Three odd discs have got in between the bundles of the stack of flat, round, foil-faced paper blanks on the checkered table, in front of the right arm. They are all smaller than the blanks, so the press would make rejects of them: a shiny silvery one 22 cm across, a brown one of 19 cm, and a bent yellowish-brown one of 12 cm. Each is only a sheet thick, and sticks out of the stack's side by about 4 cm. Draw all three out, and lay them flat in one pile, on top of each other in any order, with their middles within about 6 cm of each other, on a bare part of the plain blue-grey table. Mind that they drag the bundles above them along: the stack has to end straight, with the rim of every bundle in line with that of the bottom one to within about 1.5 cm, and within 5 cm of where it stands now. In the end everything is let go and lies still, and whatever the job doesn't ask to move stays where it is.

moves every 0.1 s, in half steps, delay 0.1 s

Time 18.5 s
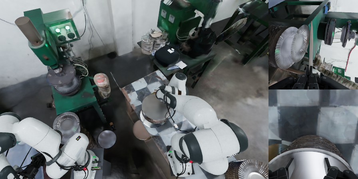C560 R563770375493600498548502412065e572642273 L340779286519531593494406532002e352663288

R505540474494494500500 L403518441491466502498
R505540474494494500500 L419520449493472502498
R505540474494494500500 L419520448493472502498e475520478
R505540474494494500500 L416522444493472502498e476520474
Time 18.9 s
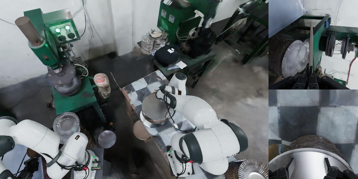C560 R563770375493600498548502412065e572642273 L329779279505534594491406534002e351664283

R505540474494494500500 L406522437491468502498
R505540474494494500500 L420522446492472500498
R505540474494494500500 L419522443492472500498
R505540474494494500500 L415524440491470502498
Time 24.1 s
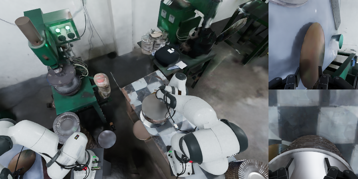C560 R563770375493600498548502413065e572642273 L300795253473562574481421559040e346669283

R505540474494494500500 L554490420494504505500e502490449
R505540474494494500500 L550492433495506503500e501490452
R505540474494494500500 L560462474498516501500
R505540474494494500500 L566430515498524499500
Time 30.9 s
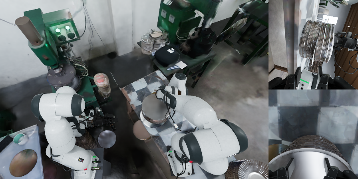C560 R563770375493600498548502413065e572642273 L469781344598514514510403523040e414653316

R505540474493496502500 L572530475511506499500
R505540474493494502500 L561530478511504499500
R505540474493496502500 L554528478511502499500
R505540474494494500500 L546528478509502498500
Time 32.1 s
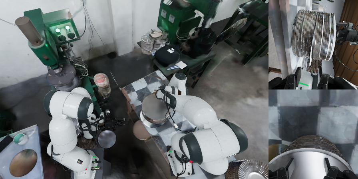C560 R563770375493600498548502413065e572642273 L488781339599509513507401516040e424656318

R505540474494494500500 L507526492
R505540474494494500500 L502528492
R505540474493496502500 L502528492
R505540474493494502500 L502528492
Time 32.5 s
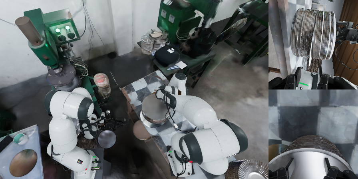C560 R563770375493600498548502413065e572642273 L489781339599508512506401515040e424656318

R505540474493494502500 L502526492
R505540474494494500500 L502520494
R505540474493494502500 L502512501
R505540474493496502500 L501504502
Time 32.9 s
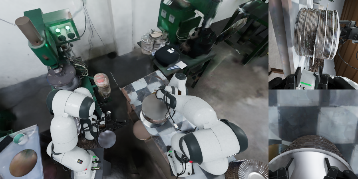C560 R563770375493600498548502413065e572642273 L489785337599510513508401514040e425658320

R505540474494494500500 L501498504
R505540474494494500500 L499496502
R505540474493496502500 L500494500
R505540474493496502500 L501494498
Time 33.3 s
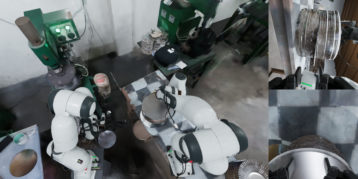C560 R563770375493600498548502413065e572642273 L489785338599510513508401514040e425659321

R505540474494494500500 L501494498
R505540474494494500500 L501494498
R505540474493496502500 L501494498
R505540474494496500500 L501494498
R505540474494494500500 L501494498
R505540474493496502500 L501494498
R505540474493496502500 L501496498
R505540474494494500500 L498496499
R505540474494494500500 L498496499
R505540474493494502500 L498496499
R505540474494496500500 L498496499
R505540474494496500500 L498496499
R505540474494494500500 L528494491505496497493
R505540474494496500500 L556494485510492495493
R505540474494494500500 L584494476515490492493
R505540474493496502500 L573500471514494496500
R505540474494496500500 L577506472514496496500
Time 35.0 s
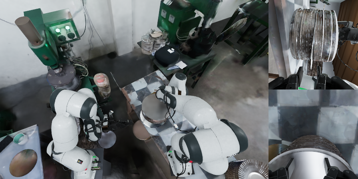C560 R563770375493600498548502413065e572642273 L496783338598506517504401510033e428659320

R505540474493496502500 L579512479514494496500
R505540474494496500500 L586514483514494494500
R505540474494494500500 L587518488512496495500
R505540474494496500500 L580524496509498496500
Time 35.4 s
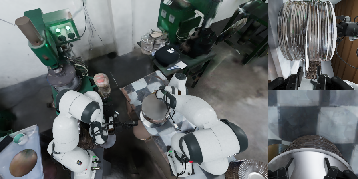C560 R563770375493600498548502413065e572642273 L507781335598502521502400503033e433659318

R505540474494496500500 L571528506507498498500
R505540474494496500500 L560528509
R505540474494494500500 L551530511
R505540474494496500500 L543532508e522530525
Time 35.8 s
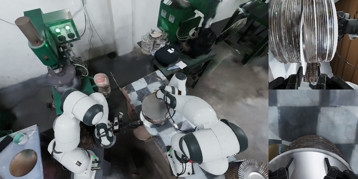C560 R563770375493600498548502413065e572642273 L516780335598500522500400501033e437660317

R505540474493494502500 L543532510e520530525
R505540474493496502500 L546530513
R505540474493496502500 L547528518
R504540472493496502500 L548528522
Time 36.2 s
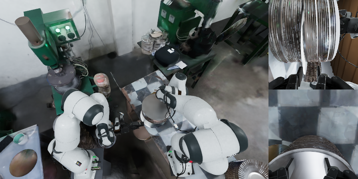C560 R563770375493600499548502413065e572642273 L518781334598501522500400501033e437660317

R504542472493496502500 L550528527
R502542471493496502500 L552526530
R503542470493494502500 L550526529
R503542470493494502500 L547526532
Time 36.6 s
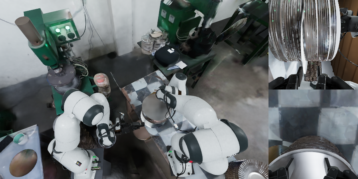C560 R563770375493600499548503412065e572642273 L519781333598501521501400501033e438660317

R501542467491494502500 L544526534
R501542467491496502500 L544526534
R501542467491496502500 L544524534
R501542467491496502500 L544524534
R501542467491496502500 L544524534
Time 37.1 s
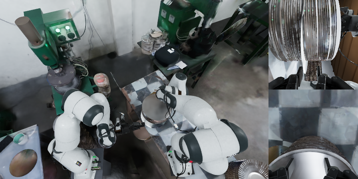C560 R563770376493600499549503413065e572642273 L520781334598501521501400501033e438661317

R501542467491496502500 L537524523
R501542467491496502500 L522524509
R501542467491496502500 L509524498
R501542467491496502500 L500518494
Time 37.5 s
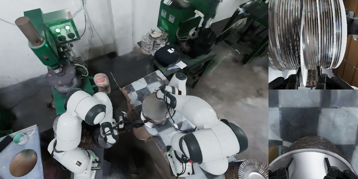C560 R563770376493600499549503413065e572642273 L525783338598500522500400500033e440663319

R501542467491496502500 L496508493
R503542468491496502500 L495498494
R503542468491496502500 L495492496
R503542468491496502500 L494490498
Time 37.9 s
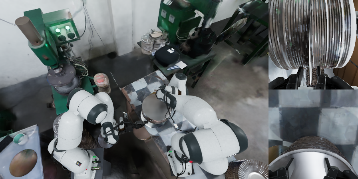C560 R563770376493600499549503413065e572642273 L525786337598501522501400500033e441665321

R503542468491496502500 L494490498
R503542468491496502500 L494490500
R503542468491496502500 L494492498
R503542468491496502500 L494492498
R503542468491496502500 L494494498
R503542468491496502500 L494494498
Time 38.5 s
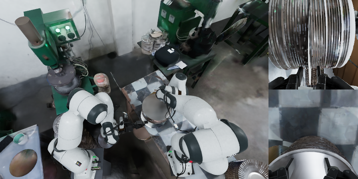C560 R563770375493600499549503413065e572642273 L525785337598500522500400500033e441665321

R503542468491496502500 L496494501
R503542468491496502500 L496492499
R503542468491496502500 L498494499
R503542468491496502500 L501496498
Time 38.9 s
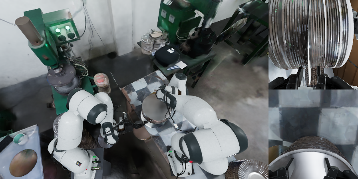C560 R563770375493600499549503413065e572642273 L524785337598500522500400500033e441665321

R503542468491496502500
R503542468491496502500
R503542468491496502500
R503542468491496502500
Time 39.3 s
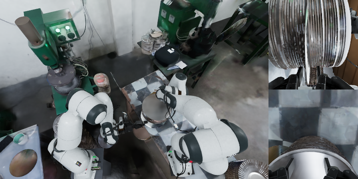C560 R563770375493600499549503413065e572642273 L524784337598500522500400499033e441664320

R503542468491496502500
R503546468491496502500 L499502502498500499466
R506550466491496502500 L499502502498500499466
R506552466491496502500 L503488503497500503468
R506556466491496502500 L505474504494500505484
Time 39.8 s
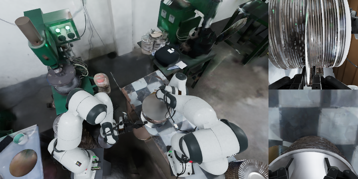C560 R563770376493600500549503413065e572642273 L524784337598501522501400499009e440664320

R506554466491496502500 L502458494494502505500
R506554466491496502500 L495444488492506506500
R504554466491496502500 L473450465493512502500
R504554464491494502500 L452460444496518499498
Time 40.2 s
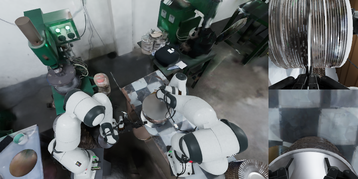C560 R563770376493600500548503412065e572642273 L524783338598506521505400502002e439661317

R502554463491494502500 L449466437497520495498
R502554463491494502500 L433472435498524493498
R502554463491494502500 L427472437496528491498
R504554464491494502500 L415472436496532491498
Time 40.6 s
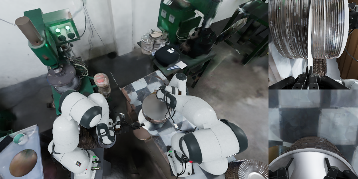C560 R563770376493600500548503412065e572642273 L517783332599509514508400503002e436658315

R504554466491494502500 L430472446496526491498
R504552466491494502500 L425474449496524491498
R500500500500500500500 L500500500500500500498
L500500500500500500498
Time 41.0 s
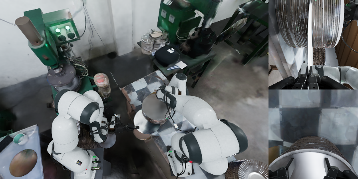C560 R563770376493600500548504412065e572642273 L507783327600508503508400503002e432658317

R500498500 L510498501
L506498500
L506498500
R502508494 L515484492501502496498
R503516488 L522472481502504492498
R504522487 L516472480502506492498
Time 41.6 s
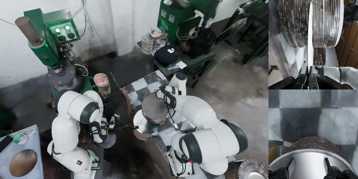C560 R563770376493600500548504412065e572642273 L507783327600508504508400503002e432658317

R505526483 L511474478502508492498
R505526483 L491476472502512492498
R505526483 L473476465500518492498
R503526482 L443480461500526492498
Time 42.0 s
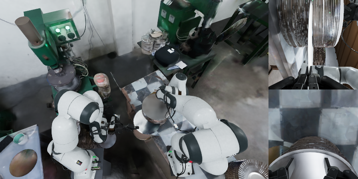C560 R563770376493600500548504412065e572642273 L507783326600508503508400503002e431658317

R503526482 L417482462500530492498
R503526482 L401486467498530491498
R503526482 L417490476498524493498
R503526482 L416494482498524493498
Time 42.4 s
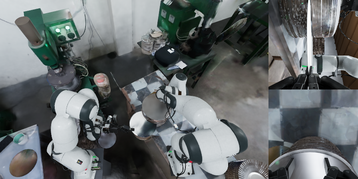C560 R563770376493600501548504412065e572642273 L495782322599506490507400502002e427658319

R503526482 L413500485498526493498
R503526482 L401504488497530495498
R503526482 L415508492495524494498
R503526482 L412510495493518496498
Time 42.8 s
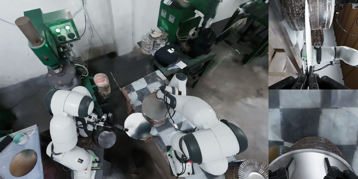C560 R563770376493600501548504412065e571642273 L486781321598506480506400500002e422658321

R503526482 L409510499491514495498
R505526483 L398510502491514495498
R505526483 L413512506492510498498
R505526483 L410512507490498497498e450524536
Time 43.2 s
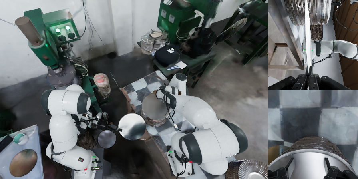C560 R563770376492600501548504412065e571642273 L474781320596506474506400500002e418658323

R505526483 L406510502490488499498e444520529
R505526483 L395506497488482499498
R505526483 L408504494488482499498
R505526483 L408502488490480499498
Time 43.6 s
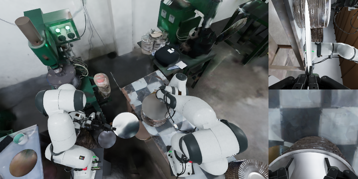C560 R563770376492600501548504412065e571642273 L462781323598506481507400503002e411659324

R505526483 L406500485490478499498
R505526483 L399500483492476500498
R505526483 L413498483494480498498
R505526483 L410498480494478498498
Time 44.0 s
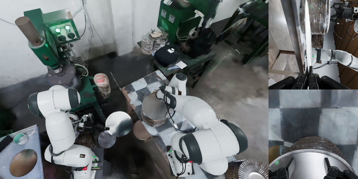C560 R563770376492600501548504412065e571642273 L449781323599508493508401508002e404658324

R505526483 L407496477494476498498
R505526483 L399496475494474498498
R505526483 L415498476497478497498
R505526483 L412498474497478497498
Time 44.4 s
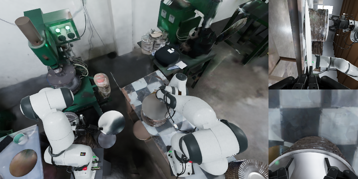C560 R563770376492600501548504412065e571642273 L435780323599509509508401512002e396658322

R505526483 L409500469496478499498
R505526483 L400502465494474500498e430518496
R505526483 L414502467496480499498e439518501
R505526483 L411502464494478498498
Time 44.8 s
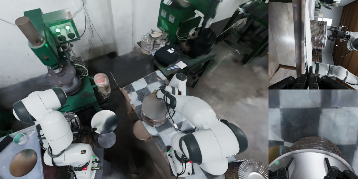C560 R563770376492600501548504412065e571642273 L425779323597511521508401514002e390657319

R505526483 L407502463494478498498
R505526483 L398502458494476500498
R505526483 L412504460494482498498
R505526483 L409504455494480498498
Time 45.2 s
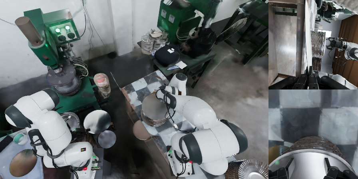C560 R563770376492600501548504412065e571642273 L413778321593512535506402517002e383657316

R505526483 L406506452492480498498
R505526483 L397508445492476500498
R505526483 L413508448492482500498e441532502
R505526483 L412506443492482498498e439530495
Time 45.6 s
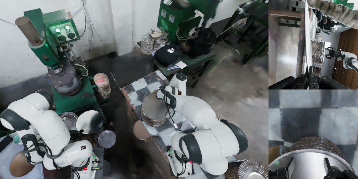C560 R563770376492600501548504412065e571642273 L401778319586514548505402519002e377658313

R505526483e493500504 L411504441492480498498
R505526483e493500504 L402504436490476497498
R505526483 L418504439490482497498
R505526483 L419504435488482497498
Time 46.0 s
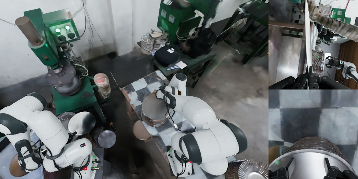C560 R563770376493600501547504412065e571642273 L389778316578516560504402521002e370659310

R505526483 L419506433487480494498
R505526483 L413506427487478494498
R505526483 L426506433489482495498e442532483
R505526483 L424508430489480495498e440532476
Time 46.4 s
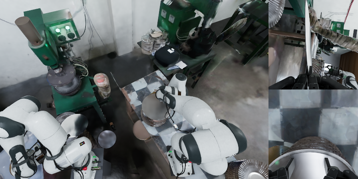C560 R563770376493600501547504412065e571642273 L377777311569519570503403524002e365660306

R505526483 L421508427488478492498
R506526481 L414506423488476492498
R506526481 L428506431490480493498
R505526483 L429510429489478495498
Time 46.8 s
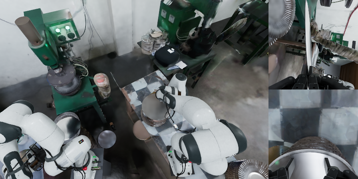C560 R563770376493600501547504412065e571642273 L366777305559521578500403526002e360661301

R506526481 L427512429489476495498
R506526481 L417514426489472495498e447534468
R505526483 L430514434490476493498e450534471
R506526481 L428514431490476493498
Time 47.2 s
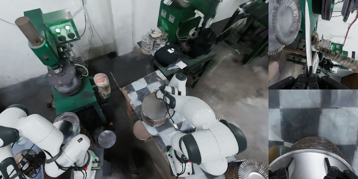C560 R563770376493600501547504412065e571642273 L356777298548524584498404529002e356663296

R506526481 L424514430492474493498
R506526481 L417516426492470493498
R505526483 L435516431492476493498
R506526481 L436518427492476493498e455536468
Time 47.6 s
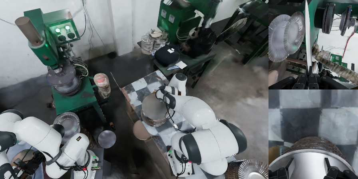C560 R563770376493600501547504412065e571642273 L345777292534526590495405530002e353663290

R506526481 L432520424492474493498
R506526481 L423518421492470493498
R506526481 L439518430492478491498
R506526481 L440518428494478492498
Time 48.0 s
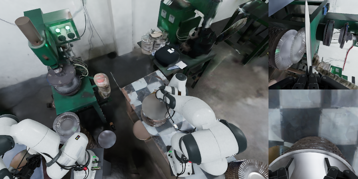C560 R563770376493600501547504412065e571642273 L334777284520529594491405531002e350664285

R506526481 L436520427494476492498
R506526481 L429524421492472491498e463534462
R506526481 L447524431494478492498e466532467
R506526481 L445524430494476492498
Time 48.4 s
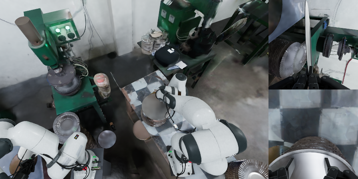C560 R563770376493600501547504412065e571642273 L324777277507531595487406532002e349665281

R506526481 L437526430494474492498
R506526481 L433528431494474492498
R506526481 L446530436494480492498
R506526481 L458544444495484490498
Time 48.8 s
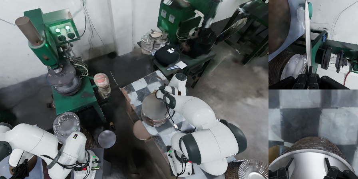C560 R563770376493600501547504412065e571642273 L314776270492532595484406530002e348666277

R506526481 L468552453495488490498
R506526481 L475558457495492490498e462544479
R506526481 L482560461495494490498
R506526481 L486554463495496490498
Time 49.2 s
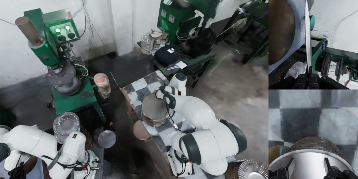C560 R563770376493600501547504412065e571642273 L308779266485532593481406529002e346668275

R506526481 L487550465496496491498
R506526481 L489546466496496491498
R506526481 L489546468496496491498
R506526481 L490548468494496492498
